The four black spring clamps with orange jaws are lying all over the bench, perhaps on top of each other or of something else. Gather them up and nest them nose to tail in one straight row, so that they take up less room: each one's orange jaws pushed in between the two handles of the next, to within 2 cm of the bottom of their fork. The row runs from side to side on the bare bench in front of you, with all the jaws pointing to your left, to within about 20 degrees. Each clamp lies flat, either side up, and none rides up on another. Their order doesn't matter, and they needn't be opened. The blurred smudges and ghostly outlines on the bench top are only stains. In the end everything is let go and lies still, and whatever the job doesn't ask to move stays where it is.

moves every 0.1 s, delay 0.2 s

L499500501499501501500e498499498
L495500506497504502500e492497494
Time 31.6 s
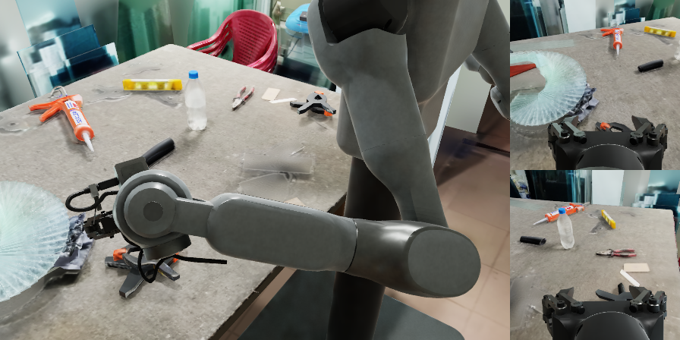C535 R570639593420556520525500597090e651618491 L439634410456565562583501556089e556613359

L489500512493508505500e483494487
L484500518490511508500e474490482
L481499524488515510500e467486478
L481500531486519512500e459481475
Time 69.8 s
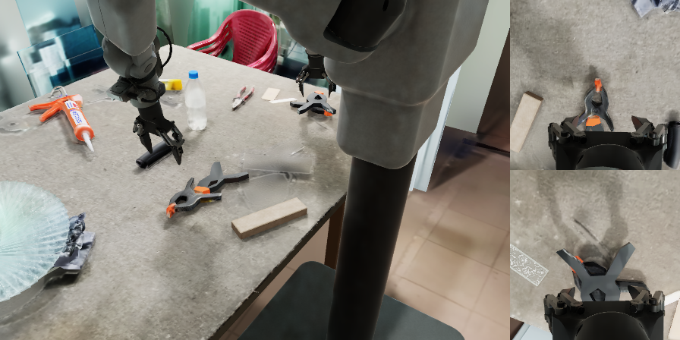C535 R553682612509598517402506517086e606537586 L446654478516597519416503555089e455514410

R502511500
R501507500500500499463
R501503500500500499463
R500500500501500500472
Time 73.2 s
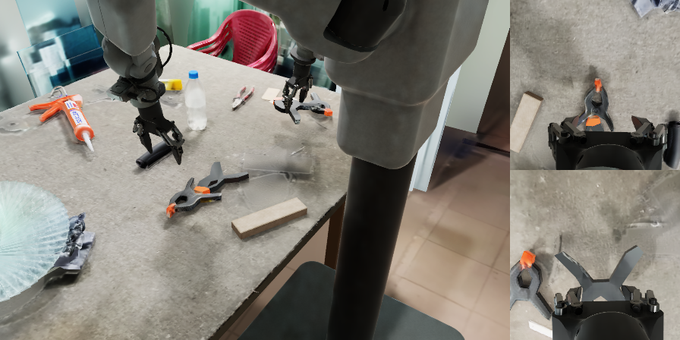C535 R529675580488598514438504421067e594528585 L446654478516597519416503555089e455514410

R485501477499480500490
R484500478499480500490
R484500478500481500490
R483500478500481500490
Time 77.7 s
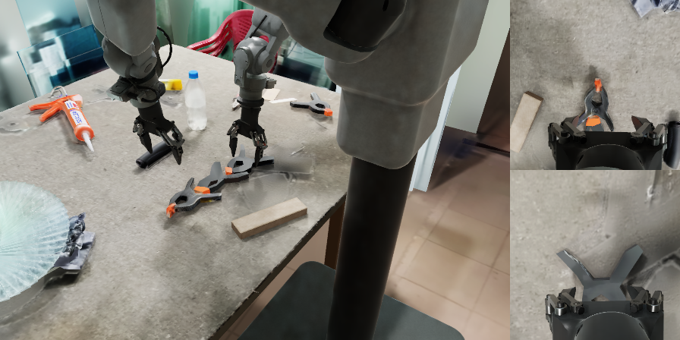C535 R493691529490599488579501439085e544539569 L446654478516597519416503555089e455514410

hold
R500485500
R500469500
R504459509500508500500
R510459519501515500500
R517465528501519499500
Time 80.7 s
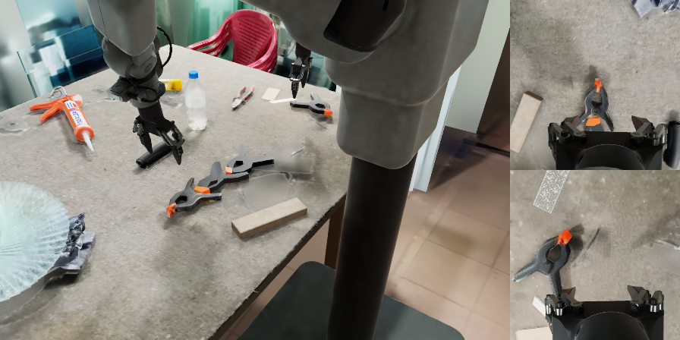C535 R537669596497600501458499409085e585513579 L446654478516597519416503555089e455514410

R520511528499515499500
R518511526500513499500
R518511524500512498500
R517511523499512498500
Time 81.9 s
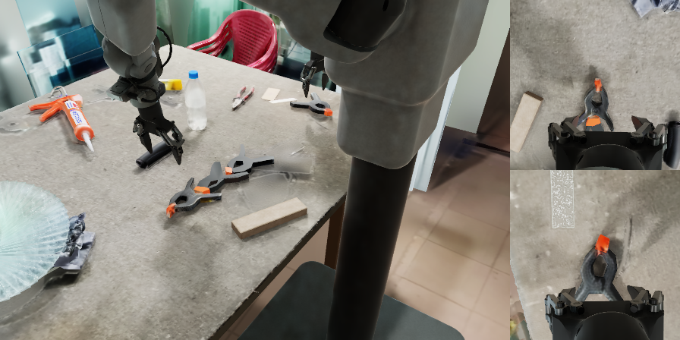C535 R552680616500600499424499435085e590526584 L446654478516597519416503555089e455514410

R502505503500503500500
R501505503500503500500
R501505504500503500500
R502504503
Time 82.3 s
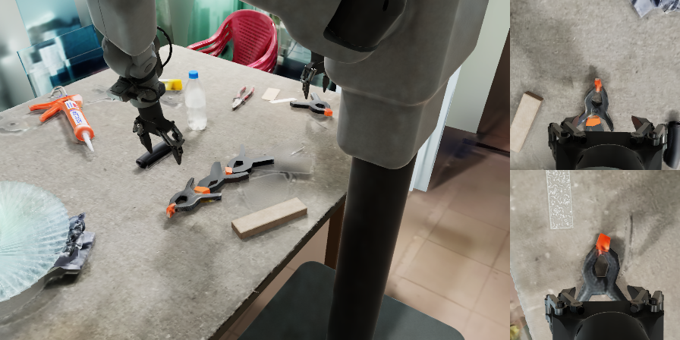C535 R552682617500600498422499438085e589527585 L446654478516597519416503555089e455514410

R502502502
hold
hold
hold
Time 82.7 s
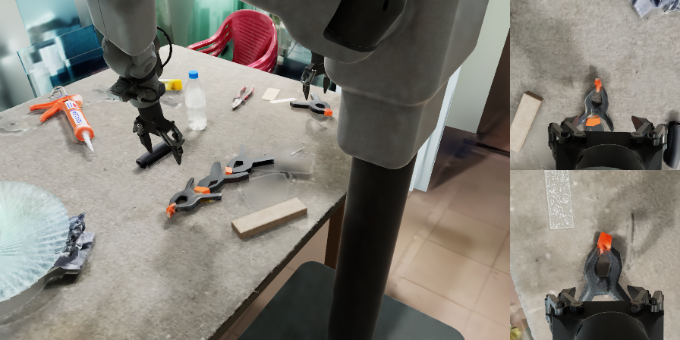C535 R553683618500600498421499439085e589529585 L446654478516597519416503555089e455514410

R500508498
R501516495500501500500
R502519494
R501517497
R499513499
R499511499
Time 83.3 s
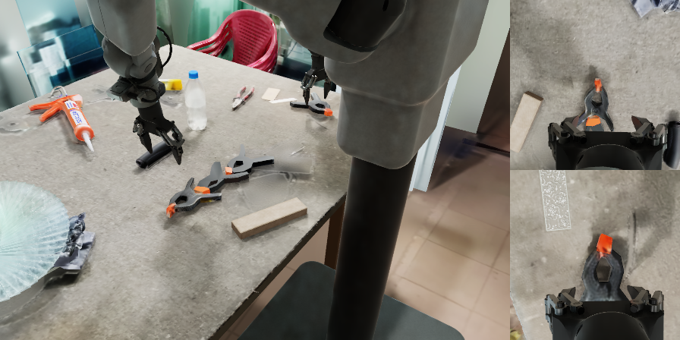C535 R553689617500600498420499440085e588532585 L446654478516597519416503555089e455514410

R499506500500500500462
R499502500500500500462
R498500500500500500471
R498500500500500500485
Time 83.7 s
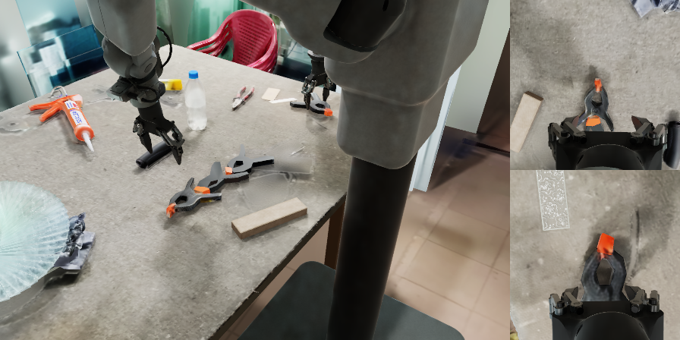C535 R553692617500600498420499440063e586535586 L446654478516597519416503555089e455514410

R498500500500500500485
R499500499500500500485
R500493499
R500486500
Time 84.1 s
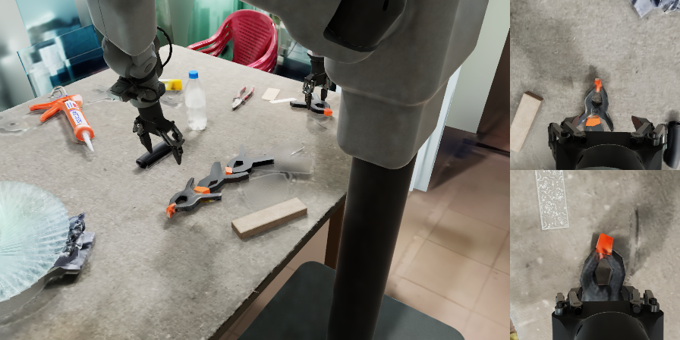C535 R553692617500600498420499440063e586534586 L446654478516597519416503555089e455514410

R500473500
R500464500
R499475501
R498490501
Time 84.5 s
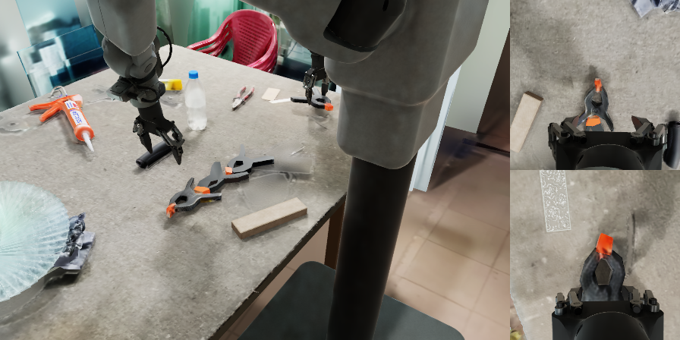C535 R553683616501600498420500440063e588530585 L446654478516597519416503555089e455514410

R502500499
R502500499
R502500499
R502500499
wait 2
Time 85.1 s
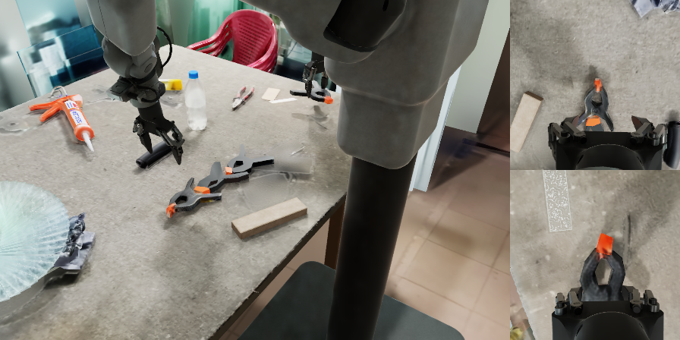C535 R553681617500600499420499440063e591526584 L446654478516597519416503555089e455514410

hold
R492499487500507500490
R484499475500514500490
R484498477499509500490
R483497478500509500490
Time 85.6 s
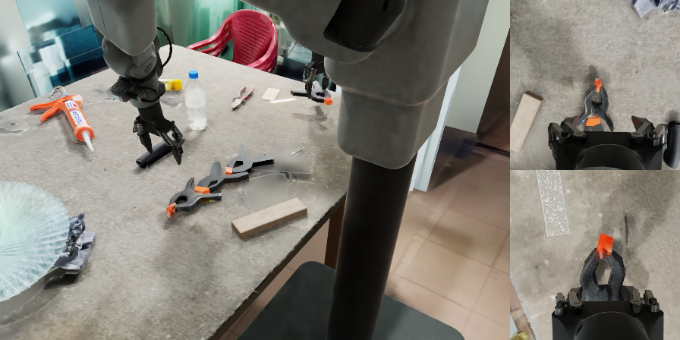C535 R551681613501600499414500449063e590526584 L446654478516597519416503555089e455514410

R481497474501514500490
R482498474499510501490e499498499
R482498474499509501490e499500500
R481498473500514501490
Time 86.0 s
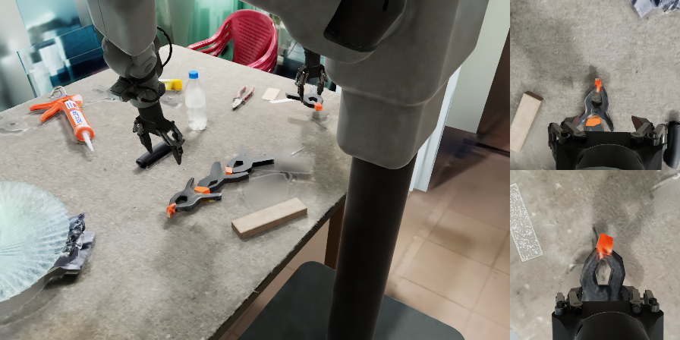C535 R546680605501600499408500461063e588524583 L446654478516597519416503555089e455514410

R484499473499511500490
R483498474500510500490
R481498472500513500490
R484499473499510500490
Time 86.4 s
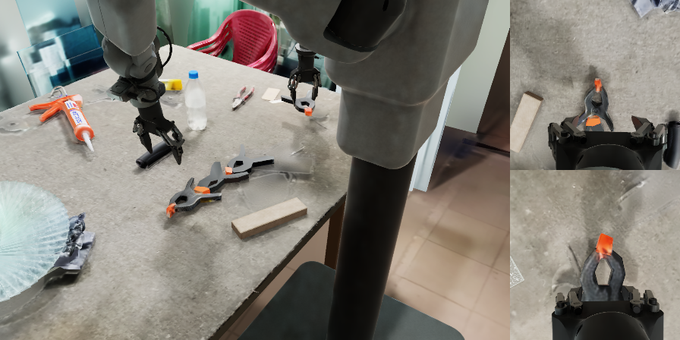C535 R539679595500600500402500480063e586524583 L446654478516597519416503555089e455514410

R484499474500510500490
R483499471500514500490
R484499473499510500490
R484499474499510500490
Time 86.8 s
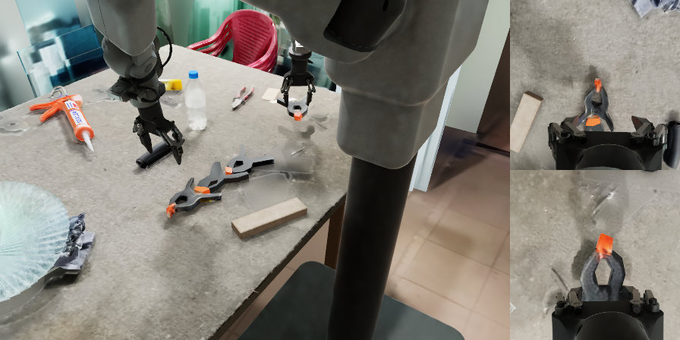C535 R532678585499600499400499499063e583524583 L446654478516597519416503555089e455514410

R482499471500513500490
R484499473499509500490
R484500472499510500490
R482501471500514500490
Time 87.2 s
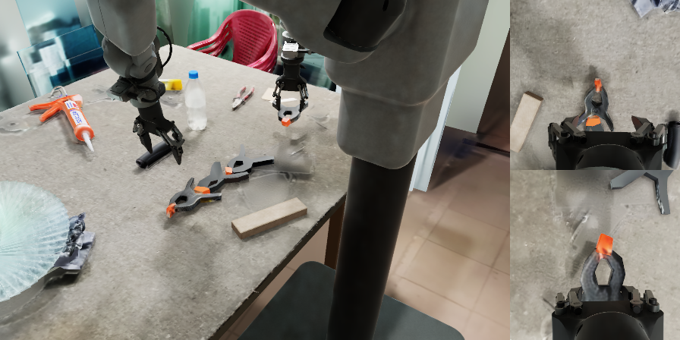C535 R526678575499600499401499515063e579526582 L446654478516597519416503555089e455514410

R484501473499510500490
R484503473499510500490
R482504471500514500490
R484504473500510501490
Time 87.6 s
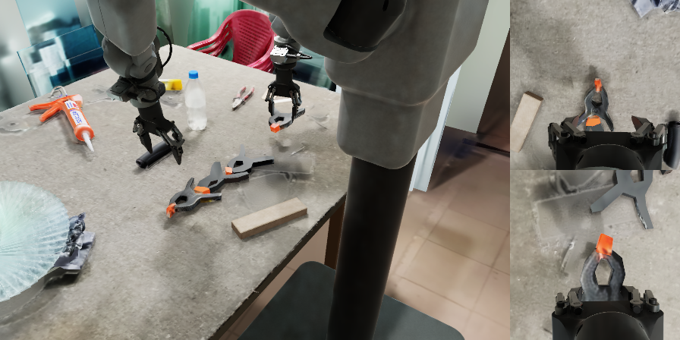C535 R520678567500600499406500533063e574529582 L446654478516597519416503555089e455514410

R486513476499510500490
R487520478500514500490
R490517483500510500490e476509493
R495517489499504500490e474502490
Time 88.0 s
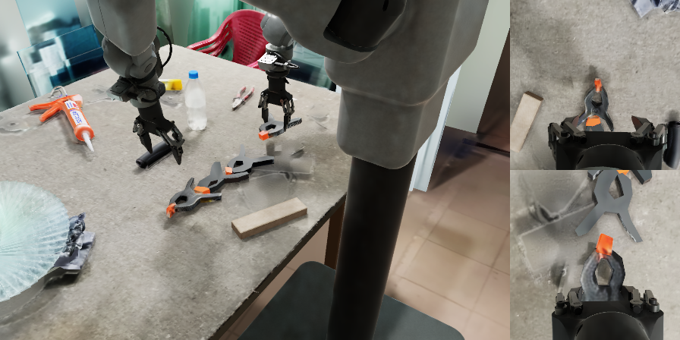C535 R514682558499600500414499551063e569534581 L446654478516597519416503555089e455514410

R496518499
R497518499
R497514494e479503490
R494509493e476497488
